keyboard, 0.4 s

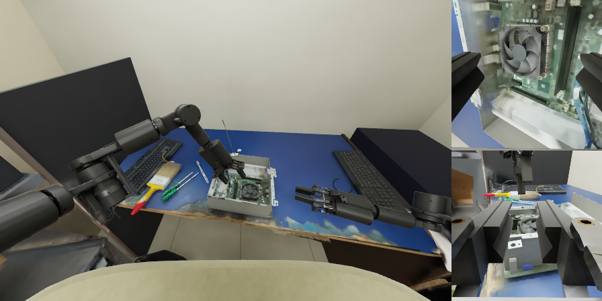R 271 482 339, -92 8 38, 38 0 92, 21. L 39 512 430, 53 84 -10, -83 54 13, 74. Base. Camera 652, 0 63 78, 100 0 0

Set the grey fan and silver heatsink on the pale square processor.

R> z2 L> a15 r14 z2
